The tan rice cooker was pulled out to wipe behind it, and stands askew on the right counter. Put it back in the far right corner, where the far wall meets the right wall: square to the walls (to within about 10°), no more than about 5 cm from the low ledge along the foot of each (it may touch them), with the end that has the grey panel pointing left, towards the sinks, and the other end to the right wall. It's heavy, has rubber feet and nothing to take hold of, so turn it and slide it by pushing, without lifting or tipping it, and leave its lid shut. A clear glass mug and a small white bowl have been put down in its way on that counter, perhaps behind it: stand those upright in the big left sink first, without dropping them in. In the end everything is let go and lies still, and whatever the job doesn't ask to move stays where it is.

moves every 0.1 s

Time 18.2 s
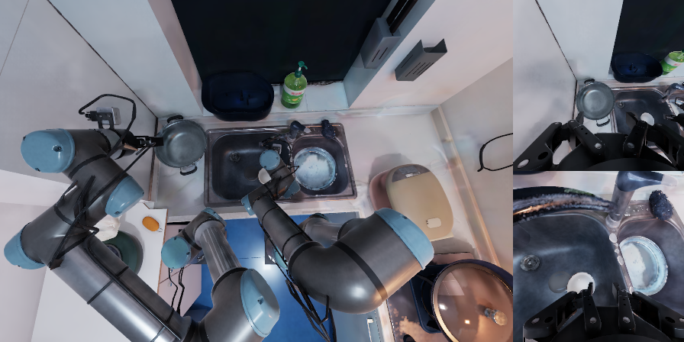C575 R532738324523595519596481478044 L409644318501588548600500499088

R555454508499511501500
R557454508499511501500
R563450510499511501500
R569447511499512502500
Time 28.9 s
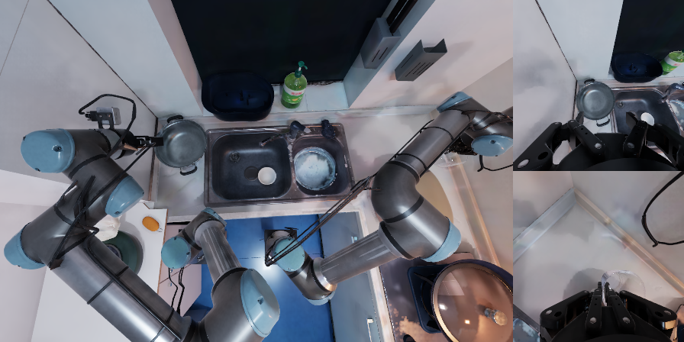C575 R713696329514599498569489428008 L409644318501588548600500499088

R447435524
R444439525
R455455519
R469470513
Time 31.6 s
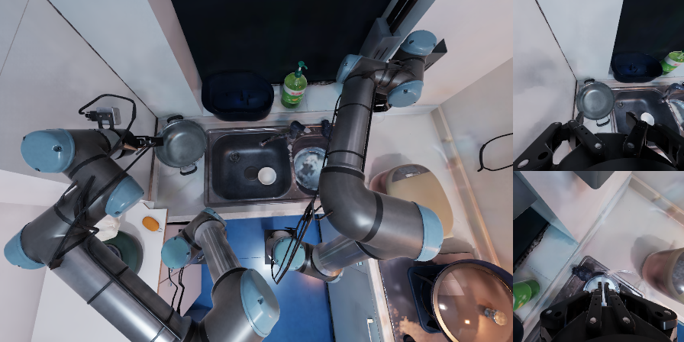C575 R617676367510599499561493421008 L409644318501588548600500499088

R381510494500505501492
R368514482499506501492
R363518469499507501492
R390516472499506501492
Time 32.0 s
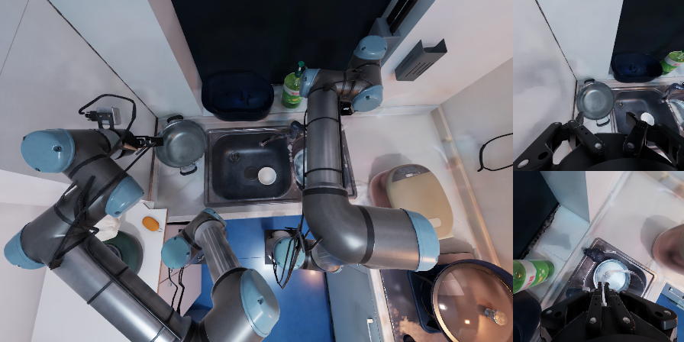C575 R585679365509600498557493418008 L409644318501588548600500499088

R383520460499506500492
R383525448499507499492
R408521456499505499492
R405526445499506499492
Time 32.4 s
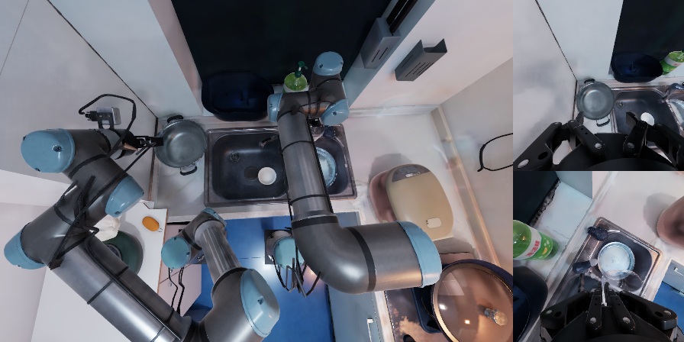C575 R554684354509599496552492415008 L409644318501588548600500499088

R409529436499506499492
R409534426500507499492
R414538420500507498492
R425539419500507498492
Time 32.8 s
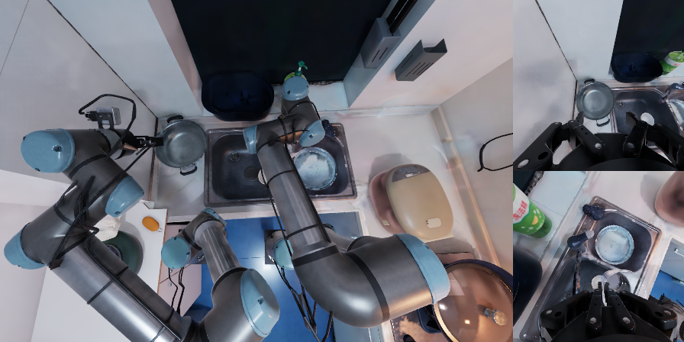C575 R535690340510599495548491413008 L409644318501588548600500499088

R438539422500506498492
R451536429500505498492
R463532439500505498492
R473526451500504498492
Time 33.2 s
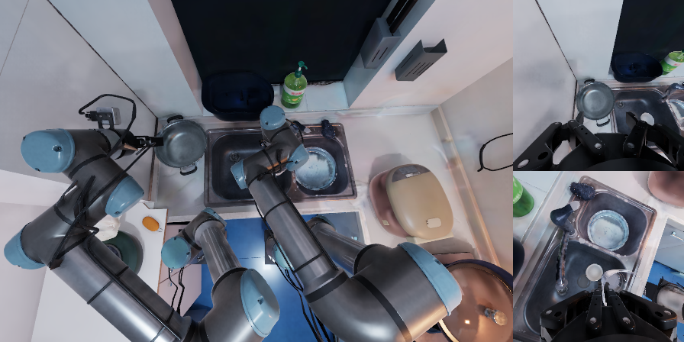C575 R519700320512599495543490410008 L409644318501588548600500499088

R482520465500503499492
R489513478
R494508487
R497504493
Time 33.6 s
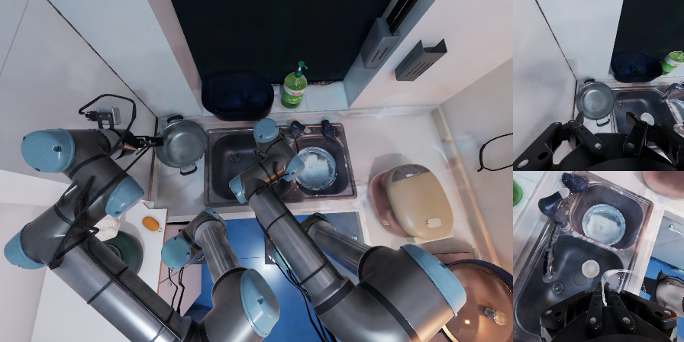C575 R516704313513599495541490410008 L409644318501588548600500499088

R498502497
R499501499
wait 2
R495504503
R484515510500502500492
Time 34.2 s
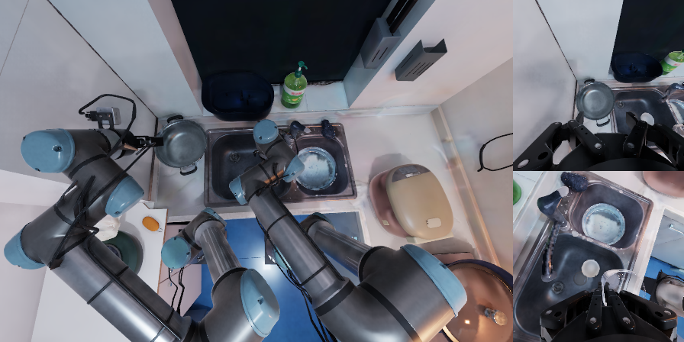C575 R515704313512599495541490409008 L409644318501588548600500499088

R468532520500505500492
R449552530500509500492
R432575536500513500492
R418596537500515500492
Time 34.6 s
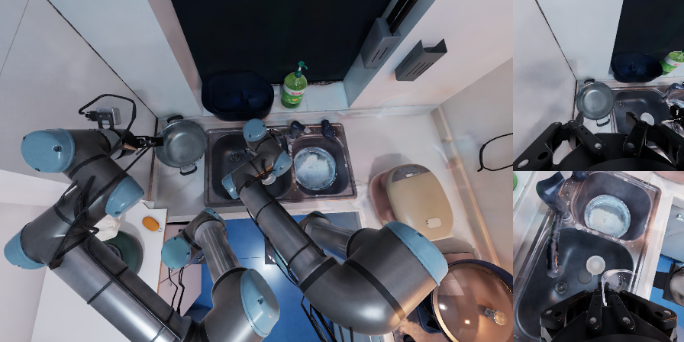C575 R505715319512599494535490407008 L409644318501588548600500499088

R433580529500513501492
R429593523500514501492
R428604516500515501492
R444585510500512500492
